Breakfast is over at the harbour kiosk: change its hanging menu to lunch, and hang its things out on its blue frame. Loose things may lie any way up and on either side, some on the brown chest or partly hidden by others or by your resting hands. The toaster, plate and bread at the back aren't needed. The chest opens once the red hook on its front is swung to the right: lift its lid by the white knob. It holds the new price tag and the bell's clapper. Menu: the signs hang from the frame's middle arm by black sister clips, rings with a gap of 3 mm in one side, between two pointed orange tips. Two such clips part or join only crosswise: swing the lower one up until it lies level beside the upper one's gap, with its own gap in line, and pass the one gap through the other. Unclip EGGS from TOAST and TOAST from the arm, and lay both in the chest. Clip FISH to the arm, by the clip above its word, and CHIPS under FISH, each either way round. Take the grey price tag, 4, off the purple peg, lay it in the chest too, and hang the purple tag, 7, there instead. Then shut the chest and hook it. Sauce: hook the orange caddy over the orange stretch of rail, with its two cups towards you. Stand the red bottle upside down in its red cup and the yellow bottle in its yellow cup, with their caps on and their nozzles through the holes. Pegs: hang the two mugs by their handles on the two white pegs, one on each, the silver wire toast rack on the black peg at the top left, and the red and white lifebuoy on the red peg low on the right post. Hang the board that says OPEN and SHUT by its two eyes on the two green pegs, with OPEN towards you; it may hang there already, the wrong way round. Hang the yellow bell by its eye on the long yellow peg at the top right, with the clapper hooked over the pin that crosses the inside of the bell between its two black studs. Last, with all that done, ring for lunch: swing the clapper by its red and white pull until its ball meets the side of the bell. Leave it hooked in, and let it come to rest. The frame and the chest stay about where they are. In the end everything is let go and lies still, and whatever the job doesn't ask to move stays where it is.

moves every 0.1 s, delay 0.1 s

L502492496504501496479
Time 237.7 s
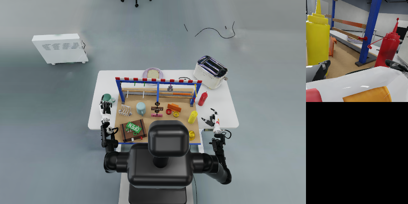C559 R606799399429496571570482569095e605775283 L410767412503414550470547583093e433785299

L503483492508503493478
L504476489511504490492e495499494
L503474486512504488500e493499493
L505474485512505488500
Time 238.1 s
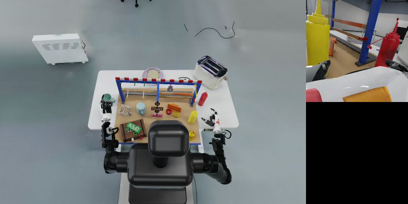C559 R606799399429496571570482569095e605775283 L411759409493408539479539589073e433785298

L502475485512505488500
L500477484512504487500e495499494
L498478483512504486500e492498493
L500480484511505487500
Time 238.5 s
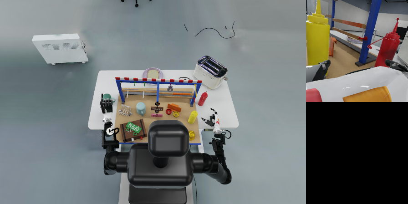C559 R606799399429496571570482569095e605775283 L411749402477405523491525596073e433785296

L497481484511505487500
L495483484510505486500e495499494
L493485484510504485500e491497494
L495487485510504486500
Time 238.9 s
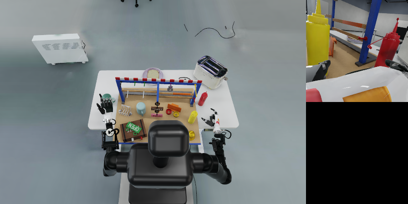C559 R606799399429496571570482569095e605775283 L409742396458410510502510599073e432785293

L494488486509504485500
L492491486508505484500e494498495
L491493487509504484500e489497495
L493496489508504485500
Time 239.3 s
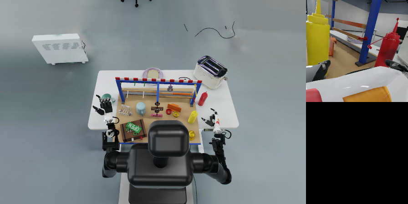C559 R606799399429496571570482569095e605775283 L405737389436423500509493599073e431785291

L492497490507505484500
L491499491506505484500
L490500491506504484500e492497496
L491503493506504483500e489496497
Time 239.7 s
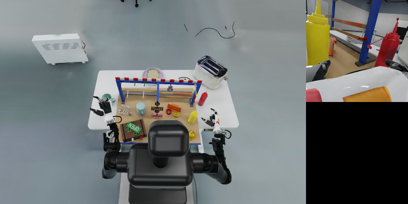C559 R606799399429496571570482569095e605775283 L402737386421439499512482598073e431785290

L494505495505505484500
L494508497504505483500
L494509497503505483500
L495511498502505483500e492497498
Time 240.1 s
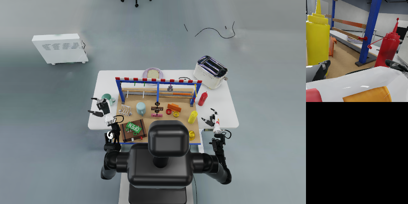C559 R606799399429496571570482569095e605775283 L398740384408461501513472595073e430784289

L497513500502505482500e489496498
L501514502501505483500
L501515502501505483500
L503517503500505483500
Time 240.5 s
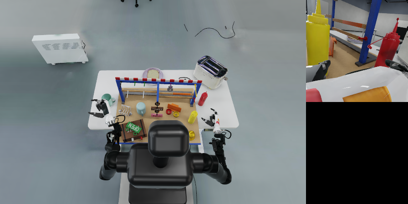C559 R606799399429496571570482569095e605775283 L397746384401486507512466593073e428784289

L504519503499505483500e494498499
L506520504498506482500e490497499
L510519505497507483500
L512520504497506484500
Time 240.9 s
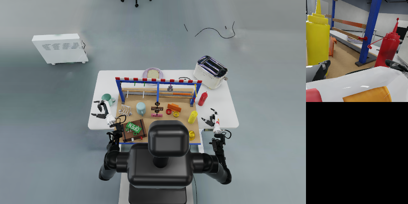C559 R606799399429496571570482569095e605775283 L400755386403516517510465593073e428783288

L514522504496506484500
L516523504495506483500e495498501
L518522504495507483500e491497502
L522520504495507485500
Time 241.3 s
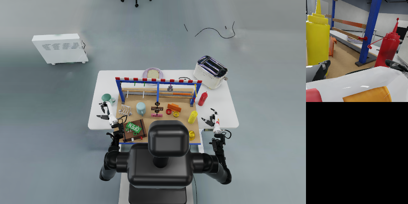C559 R606799399429496571570482569095e605775283 L405765388410538523510469594073e429784288

L523521502494507485500
L526522501493507484500e496499502
L526521499493507485500e491497503
L516510500497505492500
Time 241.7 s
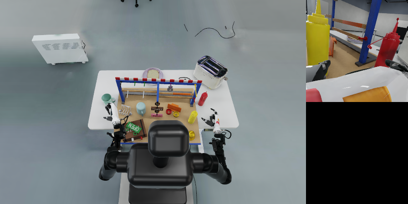C559 R606799399429496571570482569095e605775283 L417775389427563527514476596073e428784289

L517510499496504492500
L525517497493506488500
L519511498495505492500e487495504
L519510496495505493500e483493505
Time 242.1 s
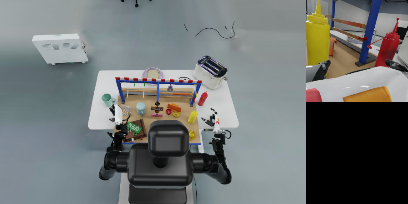C559 R606799399429496571570482569095e605775283 L423780388436573526517480596073e428783289

L526513494493507490500
L521510496495505492500
L521509494495505492500
L528513491492507490500e491496506
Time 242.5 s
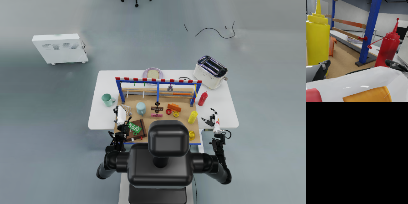C559 R606799399429496571570482569095e605775283 L433786386449583524524487596073e424782291

L522509493494505492500e487494507
L520507492494505494500
L526509489492507492500
L524508490494506492500
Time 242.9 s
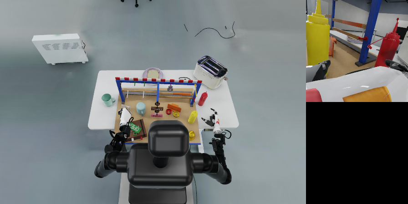C559 R606799399429496571570482569095e605775283 L444791382462591518531494595073e422781293

L520505491495505494500
L518506490494505495500e495498504
L515504492495504495500e494497505
L511502494497503497500
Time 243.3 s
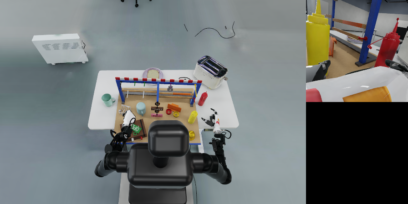C559 R606799399429496571570482569095e605775283 L451793378471595513537499593073e422781294

L507501496498502498500
L507501497498502498500
L506501497
L507501496499501498500
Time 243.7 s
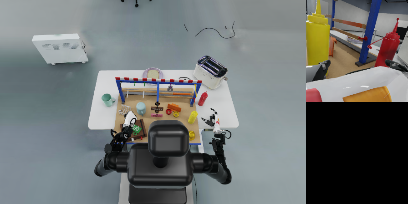C559 R606799399429496571570482569095e605775283 L454794377474596511539500592073e422781294

L507502495498502498500
L506502496497502498500
L506501496498501498500
L503500498
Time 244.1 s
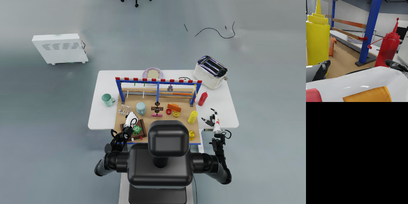C559 R606799399429496571570482569095e605775283 L456794375476597509541502591073e422781294

hold
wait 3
L503505499
L505511498
L504510497
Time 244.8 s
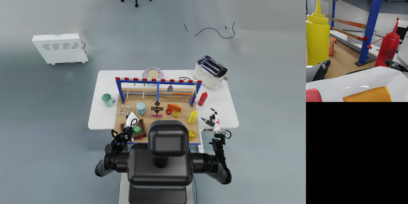C559 R606799399429496571570482569095e605775283 L458796375477597509541501591073e422781294

L503509497
L503508499
L503509498
L502506498
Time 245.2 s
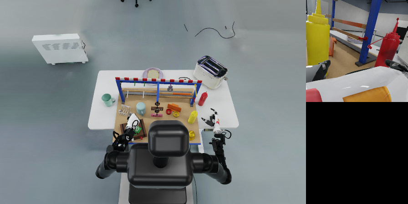C559 R606799399429496571570482569095e605775283 L459799374477597509541501591073e424782291

L502506498
L503507499
L503508499
L502506499
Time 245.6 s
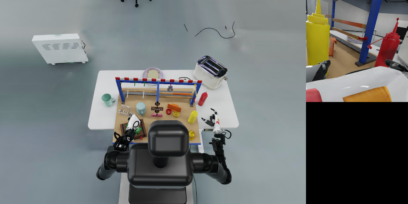C559 R606799399429496571570482569095e605775283 L460802374477597509541501591073e425782289

L500503499
hold
hold
hold
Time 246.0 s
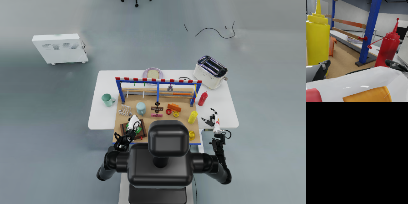C559 R606799399429496571570482569095e605775283 L461802373477597509541501591073e426783288

hold
L500500500500501500460
L500500500500501500460
L499500500500500500460
L500500500500500500460
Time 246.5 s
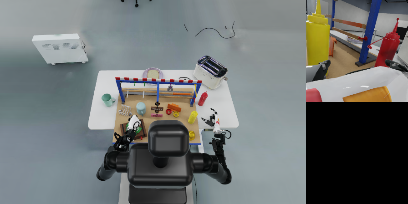C559 R606799399429496571570482569095e605775283 L461802373477597509542501591046e426783288

L500500500500500500460
L500500500500500500460
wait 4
L500491500
L500482500
L500478502
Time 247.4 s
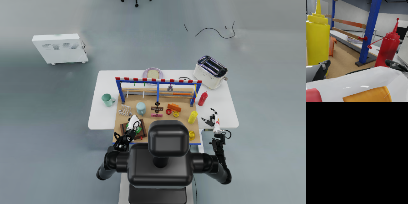C559 R606799399429496571570482569095e605775283 L460801373477597508542502591046e425782290

L500482502
L500490501
L500495501
hold
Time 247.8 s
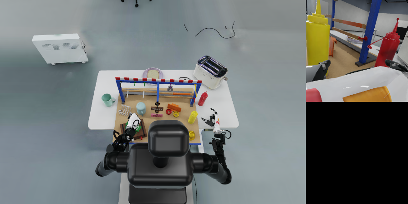C559 R606799399429496571570482569095e605775283 L461795373477597509542502591046e423782294

hold
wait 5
L499499505503503503490
L499498509506507506490
L499497511508510509490
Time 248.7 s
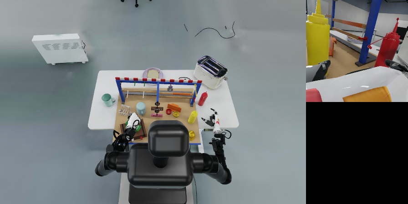C559 R606799399429496571570482569095e605775283 L460794375475596513545499589046e422781294

L498496511509512511490
L498496511509512512490
L499496511508512512490
L501494511508512512490e477485511
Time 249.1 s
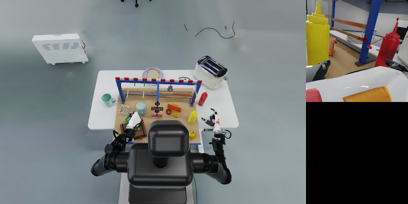C559 R606799399429496571570482569095e605775283 L459792380464588530559497580046e416778295

L501493511509512513490e477483512
L501493510508513513490
L502493509508512513490
L502492510508511513490
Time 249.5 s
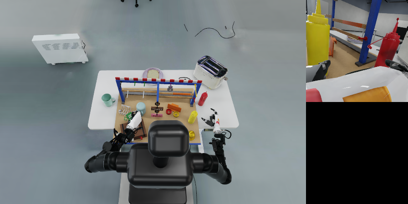C559 R606799399429496571570482569095e605775283 L460788385454573550574501567046e408771299

L503494509507512513490
L502493510507512514490e483480515
L503493509507512514490e484479516
L504491510508512514490
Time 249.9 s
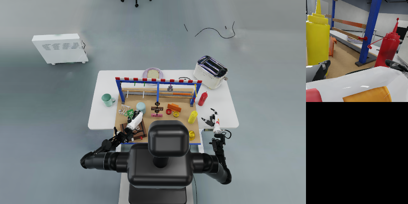C559 R606799399429496571570482569095e605775283 L460785388451560563583509556046e403766303

L504492509507512513490
L504493509506512514490
L504492510507511514490
L504492510507511514490e492480516
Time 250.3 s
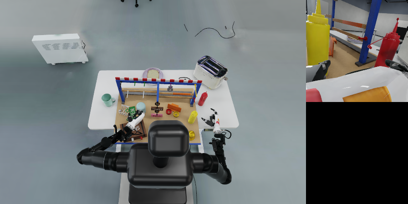C559 R606799399429496571570482569095e605775283 L462781392453543577588521542046e399760308

L504493510506511514490e492478517
L505492510507511515490
L506491510507511515490
L505492510506511515490
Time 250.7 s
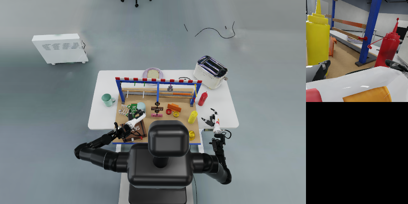C559 R606799399429496571570482569095e605775283 L464778396459525588588537531046e397753314

L505492511506510515490
L505493511506509516490
L506492511506510516490e500484516
L506492512506510515490e501482516
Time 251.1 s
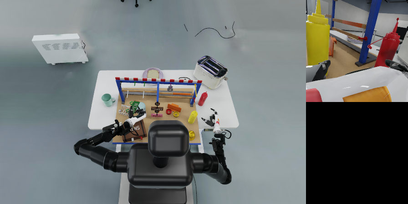C559 R606799399429496571570482569095e605775283 L467774401470507595580556521046e397748320

L506491513506509516490
L507491512506508516490
L507491512506508516490
L508492513505508516490
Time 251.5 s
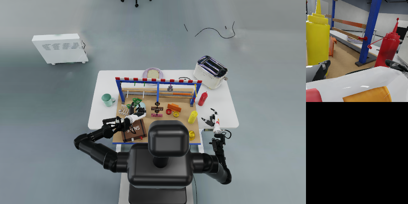C559 R606799399429496571570482569095e605775283 L469770406481494598569570518046e398743325

L508491514506508516490
L508490514506508517490
L508491514505507517490e508479519
L508489515505506517490e510476520
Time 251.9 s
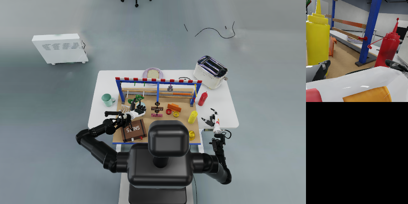C559 R606799399429496571570482569095e605775283 L472766412497482598550585517046e401738332

L508488516506506518490
L509487516506506518490
L508488516505505518490
L508487516504504517490e515473517
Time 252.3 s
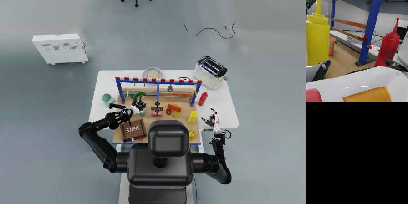C559 R606799399429496571570482569095e605775283 L475761418510476596527594521046e406730339

L507488515503504516490e516470516
L505488513503503513490
L505490510502502510490
L503496505501501506490
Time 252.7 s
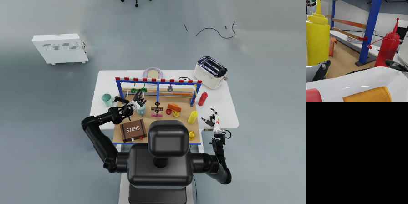C559 R606799399429496571570482569095e605775283 L477757423518475595512597523046e411722344

L501499502
hold
hold
hold
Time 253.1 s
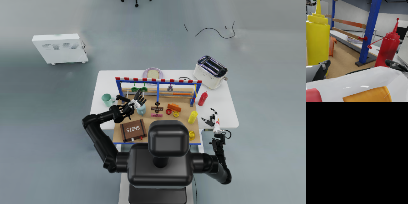C559 R606799399429496571570482569095e605775283 L478756424520475595508597524046e413718345

L500502507499502500490
L501502514498503501490
L499501511e507485503
L500500509
L501500509
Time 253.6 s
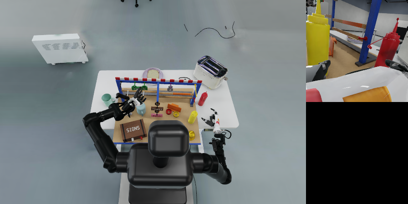C559 R606799399429496571570482569095e605775283 L478757428522477595508597522046e414716346

L500499509
L500500507e507485502
L500502506e509483502
L500502506
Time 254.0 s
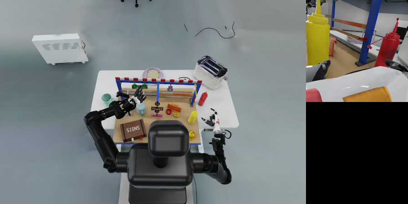C559 R606799399429496571570482569095e605775283 L478757431522477595508597522046e417713347

L500504506
L501504504
L500503502e505491501
Le504490500
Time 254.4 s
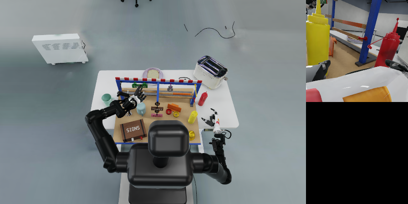C559 R606799399429496571570482569095e605775283 L478758433522477595508597522046e419711348

hold
hold
hold
hold
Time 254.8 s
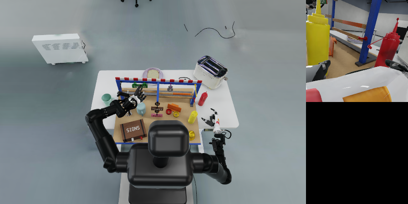C559 R606799399429496571570482569095e605775283 L478758434522477595508597522046e420709348

hold
L500501500499501500531
L500500500499501500531
L499499500500500500520
L499500500500500500506
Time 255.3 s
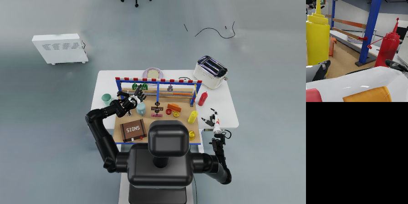C559 R606799399429496571570482569095e605775283 L478758434523477595508597521064e420709348

hold
hold
hold
hold
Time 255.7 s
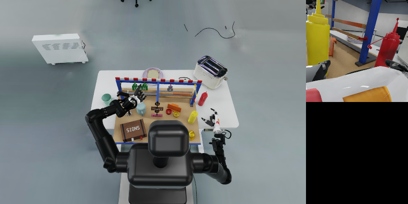C559 R606799399429496571570482569095e605775283 L478758433523478595508597521065e420709348

hold
hold
hold
hold
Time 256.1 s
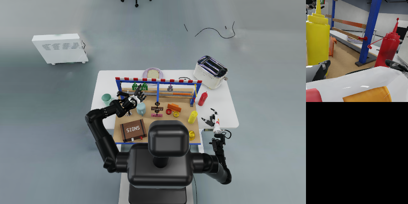C559 R606799399429496571570482569095e605775283 L478758433523478595508597521065e420709348

hold
hold
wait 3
L498502493
L497503488
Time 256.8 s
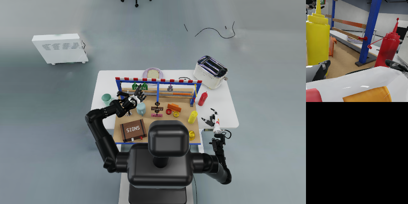C559 R606799399429496571570482569095e605775283 L478758433523477595508597521065e419709348

L497504486
L498503489e500489497
L499503493e504487498
L500500495
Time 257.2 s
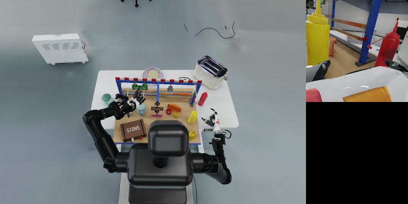C559 R606799399429496571570482569095e605775283 L476760429523478595509597521065e417707346

L500501493
L499502492
L498502493e502491498
L499502494e504490499
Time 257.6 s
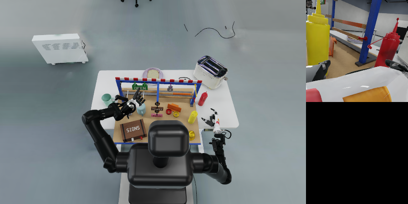C559 R606799399429496571570482569095e605775283 L476760426523477595509597521065e417705346

L500500497
L502500498
hold
hold
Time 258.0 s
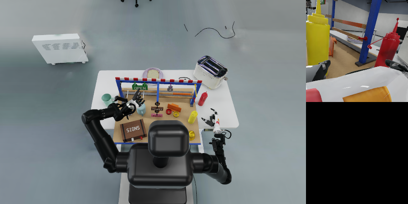C559 R606799399429496571570482569095e605775283 L475760425523478595508597521065e418703345

L498501498502503504460
L495502496505506508460
L491503495506508511484
L490503494506510512500
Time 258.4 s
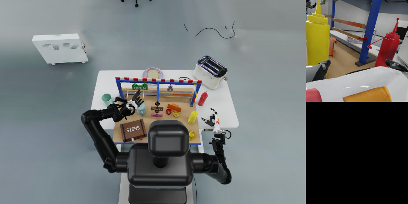C559 R606799399429496571570482569095e605775283 L474761424533474591500596527029e416702344

L489504494506510513500
L489504493506510513500
L490504493506511513500
L490504494507510514500e499491495
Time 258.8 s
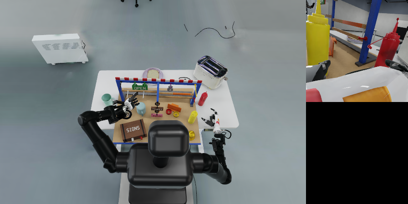C559 R606799399429496571570482569095e605775283 L470762421553475581487592537029e414700342

L490504494507509514500e501491496
L491504494506510514500
L490504494506510514500
L490504494506510514500
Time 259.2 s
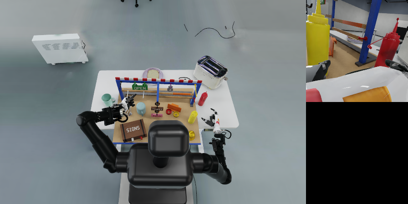C559 R606799399429496571570482569095e605775283 L466764419569480570474583549029e414697340

L491504494506510514500
L490504495507510514500
L490505495506510514500
L490505495506509514500
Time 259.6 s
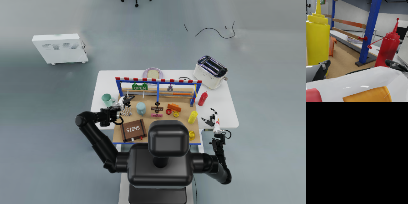C559 R606799399429496571570482569095e605775283 L462766416582491556467572561029e414695338

L490505495507509514500
L491506495507510514500
L491507496506510514500
L491506496506510514500
